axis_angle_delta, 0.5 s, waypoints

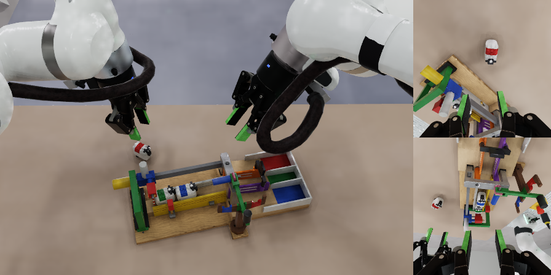R 487 -22 232, -21 51 -84, -93 -38 1, 40. L 558 188 150, -8 -19 -98, 94 -35 -1, 45. Camera -13 47 836, 62 -1 -79, -2 -100 0

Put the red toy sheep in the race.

right position: 0.0 0.0 0.0; gripper: 4.0
left position: 4.2 2.9 -5.9; rotation: -0.25 0.09 -0.96 12.7; gripper: 4.6
